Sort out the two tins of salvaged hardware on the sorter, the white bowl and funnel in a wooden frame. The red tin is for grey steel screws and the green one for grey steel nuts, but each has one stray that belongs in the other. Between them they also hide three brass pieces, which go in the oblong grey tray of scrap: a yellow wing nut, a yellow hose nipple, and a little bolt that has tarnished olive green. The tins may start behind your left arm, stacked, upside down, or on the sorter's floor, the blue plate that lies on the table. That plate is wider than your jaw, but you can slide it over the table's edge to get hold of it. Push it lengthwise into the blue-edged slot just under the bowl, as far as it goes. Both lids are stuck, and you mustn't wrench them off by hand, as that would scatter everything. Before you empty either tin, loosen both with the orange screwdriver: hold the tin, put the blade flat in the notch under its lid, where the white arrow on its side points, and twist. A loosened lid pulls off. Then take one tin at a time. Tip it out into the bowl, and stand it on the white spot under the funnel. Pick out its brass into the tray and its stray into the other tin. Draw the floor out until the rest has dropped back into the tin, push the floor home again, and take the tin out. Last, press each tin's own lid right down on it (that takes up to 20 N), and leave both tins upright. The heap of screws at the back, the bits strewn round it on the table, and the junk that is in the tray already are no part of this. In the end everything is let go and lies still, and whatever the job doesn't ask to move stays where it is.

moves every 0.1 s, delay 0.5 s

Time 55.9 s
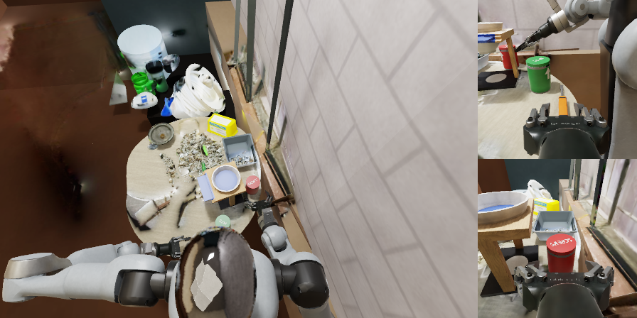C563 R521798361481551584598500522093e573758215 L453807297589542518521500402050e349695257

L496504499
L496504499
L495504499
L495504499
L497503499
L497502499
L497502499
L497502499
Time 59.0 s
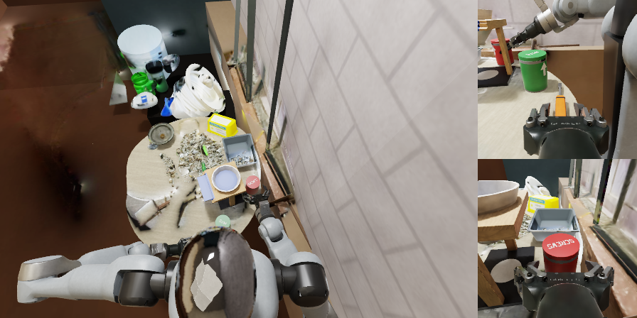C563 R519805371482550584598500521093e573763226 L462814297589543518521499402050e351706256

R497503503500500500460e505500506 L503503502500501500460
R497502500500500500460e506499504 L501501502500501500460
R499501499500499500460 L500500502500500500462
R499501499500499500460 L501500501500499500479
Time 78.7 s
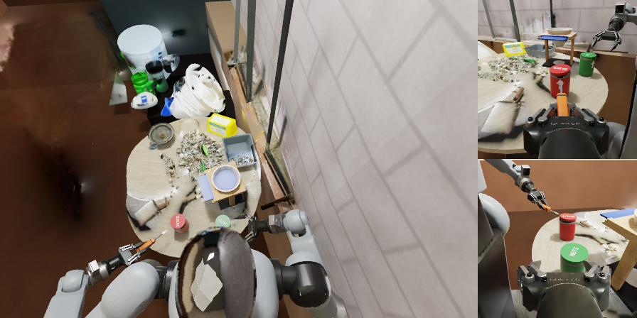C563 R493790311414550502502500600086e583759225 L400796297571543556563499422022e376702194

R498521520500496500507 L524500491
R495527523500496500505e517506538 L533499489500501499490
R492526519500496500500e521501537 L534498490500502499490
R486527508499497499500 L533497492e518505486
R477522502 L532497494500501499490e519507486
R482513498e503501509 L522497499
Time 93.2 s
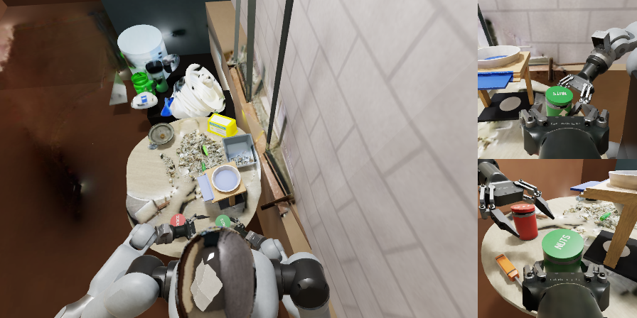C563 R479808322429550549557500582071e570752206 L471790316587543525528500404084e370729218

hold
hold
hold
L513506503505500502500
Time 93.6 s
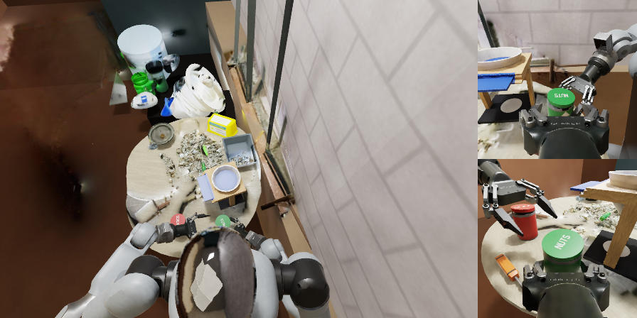C563 R479808322429550549557500582071e570752206 L472790317587543525528500404084e370730219

L526511506509500504500
L532507505507500501500
L528504506503500500500e527529497
L517503504e526525493
L509500503
L504502502
L503501500501501500460e512508495
L501500500501501500460e511506494
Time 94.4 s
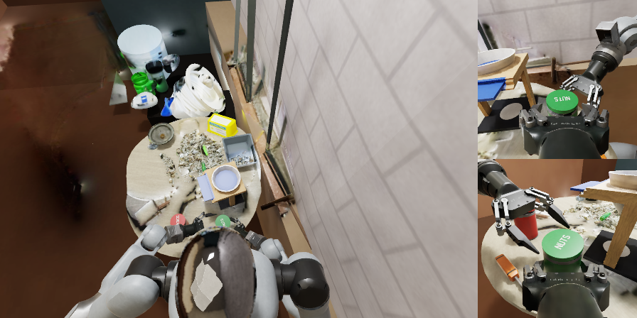C563 R479808322429550549557500582071e570752206 L481794320585544530529509405084e375737219

L499499501500500500460
L499500500500500500460
L499500500500500500460
L500500500500500500460
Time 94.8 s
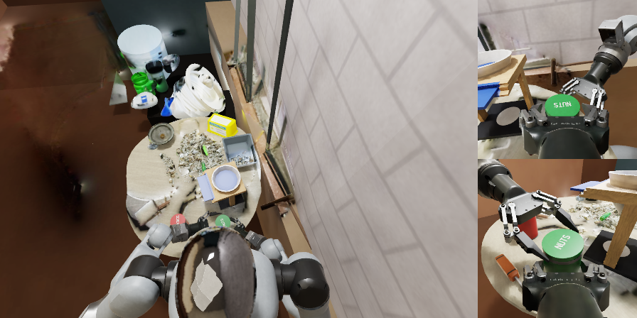C563 R479808322429550549557500582071e570752206 L485795321585544530529510405084e381743218

L500495500
L499489500
L499479500495500498490e507505498
R502500502 L501469500490500495490e508509503
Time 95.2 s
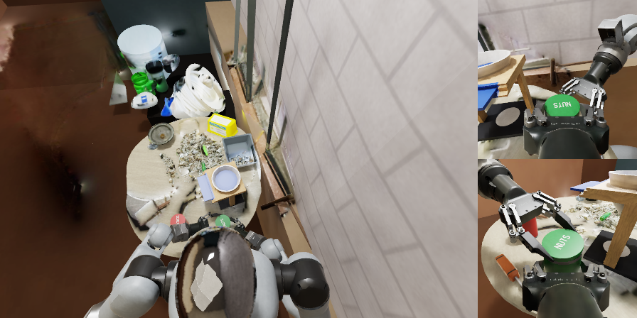C563 R479808322429550549557500582071e570752206 L485795321585544530528510405071e384745217

R503500503 L502477502495500497490
R503500503 L500492502
R502500503 L501498500
R502500502
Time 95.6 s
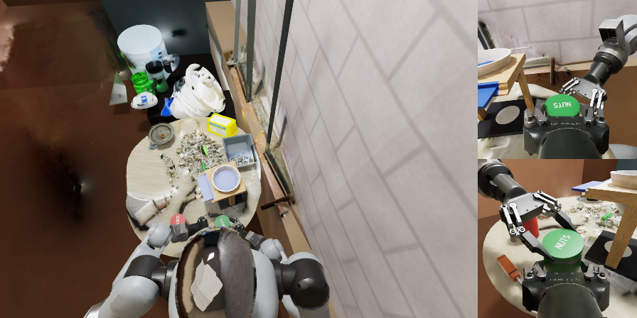C563 R478808321428550548556501583071e570752206 L484794320585545529529507404071e384745217

R501500501
hold
hold
hold
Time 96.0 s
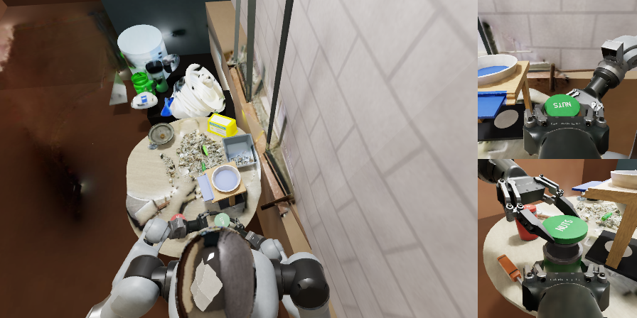C563 R478808321428550548556501583071e570752205 L485787321586544526529499404071e386747218

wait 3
L486497500
L471495500
L463496501500499500490
Re509500504 L463498501
R500500500500500500518e511500505 L463498501499498501490
R498500498500499500518 L463497502
R497500498500499500515 L464497501
R495497498500499501506 L463498502
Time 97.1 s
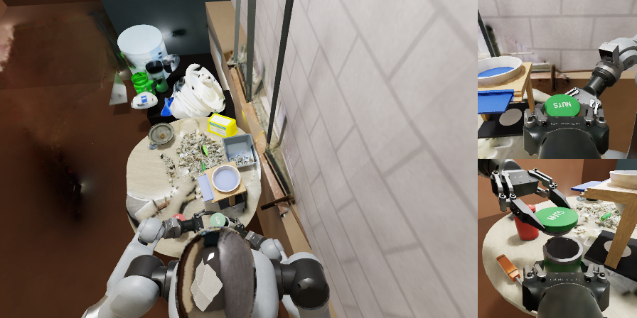C563 R479808322428550549556500583071e570752206 L480785321587543526528500404071e384744217

R495496498 L463498501500498501490e488480495
R495496498 L462497501e487479495
R502484493e512491496 L467498501
R509472487e518483489 L472499502
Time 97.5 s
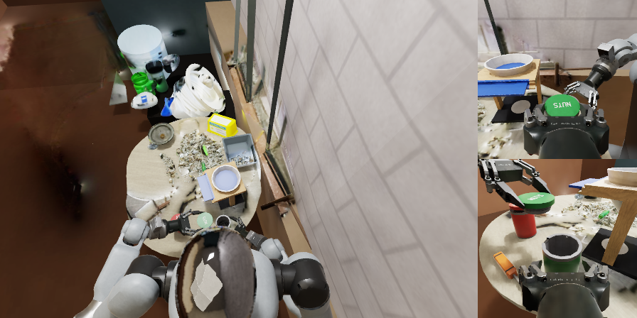C563 R480810322430551549557499582084e573752207 L464782320586543527530499405071e380737213

R513466485 L475499501500498500490
R507467488501494502500 L470498501e489482499
R501468490501489502500 L465496501e484476501
R495473496502485502500 L461499502
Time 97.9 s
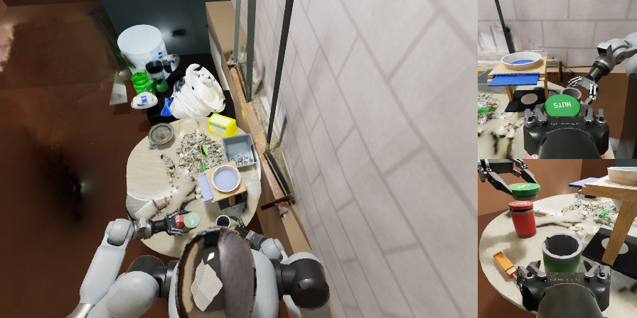C563 R481809322430552549557500582087e574751207 L450780320586543528531500405071e376731211

R489476498502482503500 L463500501499498501490
R488480500502482502500 L466503501e488480503
R486483500501483502500 L468505501e484476507
R480486499501485502500 L470511501
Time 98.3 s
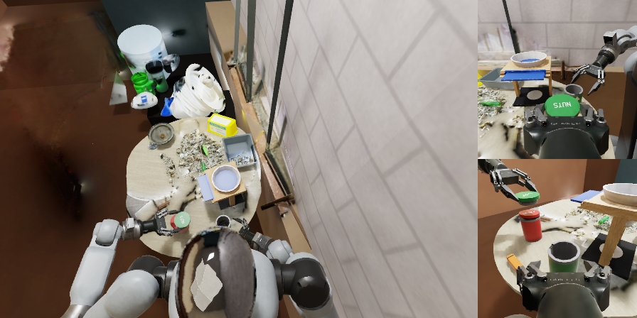C563 R486799317427551545552500585087e582746205 L439778320586542529532500405071e373726210

R477489499501487502500 L472514500
R472492497500488502500 L475518501500498500490e489487510
R470494498500490501500 L477521502e486484513
R466495497501491501500 L480528498
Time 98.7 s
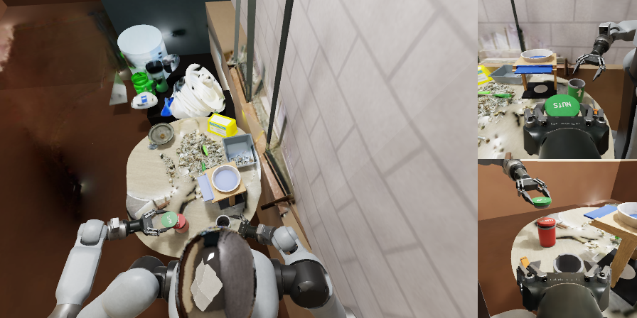C563 R483791316418549529533500594087e590750216 L428777320586542530533500406071e369720211

R463497497501492502500 L482531499
R462498496500493502500 L484533501e491497518
R463499496499493501500 L484534502e490498520
R463498498500493502500 L484535500
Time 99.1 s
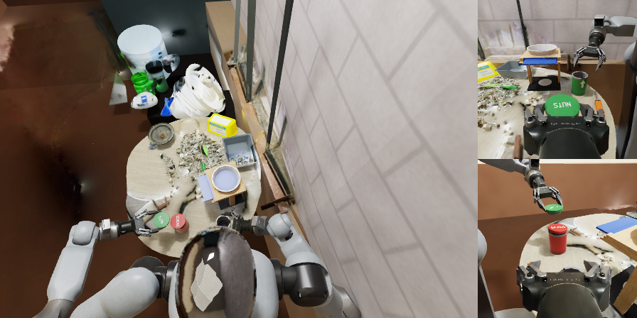C563 R474788316413549512514500599087e590758233 L416782320585542531534501406071e364715215

R464498500500493502500e472514522 L485535500
R465500502500495501500e471513520 L486534500499498501490
R465500507500497501500 L486533501
R467501508 L491525500
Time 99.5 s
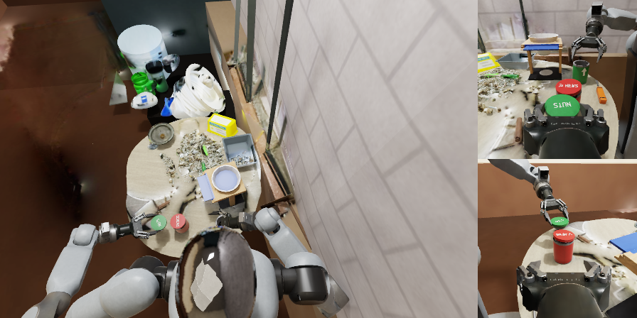C563 R461788316413549505505500600087e582764243 L411795320585543531534500406071e361714221

R467502511 L494518500
R479500504 L497512500
R491498498 L498509500
R497498495e506499505 L498505500500500500516
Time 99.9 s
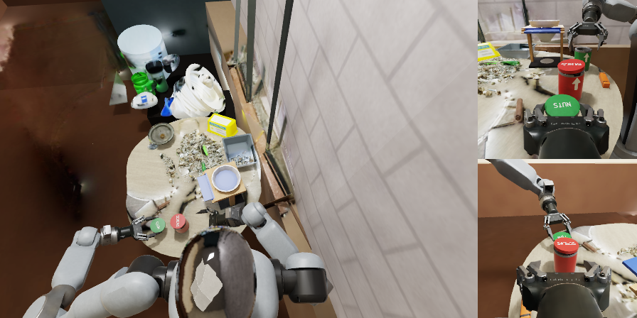C563 R448790318412548499499500600087e572770252 L406808320585543531534500406071e360719227

R497497495e506499505 L498502500500500500516
R498498495 L498501500500499500513
R497497495 L498501499
R497497494
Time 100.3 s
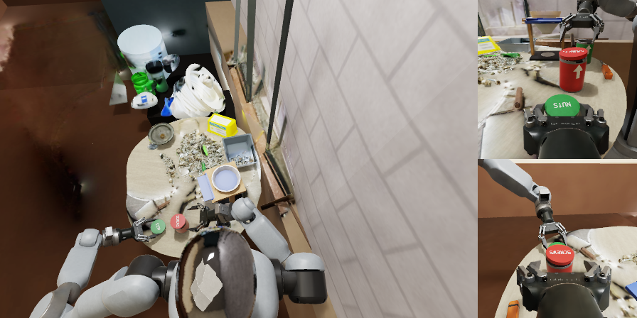C563 R439791322412548499498500600087e564772259 L404815320584544531535500406071e362724229

R497497494
R497497495
R497496495 L499486499500500499508
R497496495 L500471498500500499508
